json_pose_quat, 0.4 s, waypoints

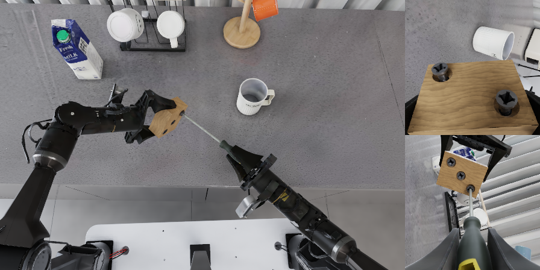R 226 -90 166, 71 71 1, 21 -22 95, 27. L 330 88 166, 25 -78 -57, 39 -46 80, 88. Camera 66 1 789, 33 -2 -94, -3 -100 1
{"right": {"position": [0.226, -0.090, 0.166], "rotation": [0.167, 0.368, 0.602, 0.689], "gripper": 0.027}, "left": {"position": [0.330, 0.088, 0.166], "rotation": [0.462, 0.853, 0.241, 0.018], "gripper": 0.088}}

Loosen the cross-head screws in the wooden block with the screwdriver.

{"right": {"position": [0.222, -0.085, 0.168], "rotation": [0.249, 0.277, 0.647, 0.665], "gripper": 0.000}, "left": {"position": [0.334, 0.103, 0.170], "rotation": [0.468, 0.847, 0.250, 0.016], "gripper": 0.047}}
